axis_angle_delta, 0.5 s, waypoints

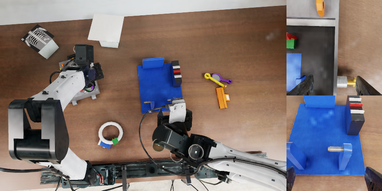R 221 -79 114, 82 3 -58, 3 -100 0, 76. L 424 242 55, 44 12 -89, 26 -97 0, 46. Camera 61 30 791, 31 -1 -95, -7 -100 -1

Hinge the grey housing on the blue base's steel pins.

right position: 0.0 0.0 0.0; rotation: -0.80 -0.04 0.59 0.1; gripper: 7.5
left position: 1.8 0.5 -2.5; rotation: 0.10 -0.94 -0.33 1.0; gripper: 4.6
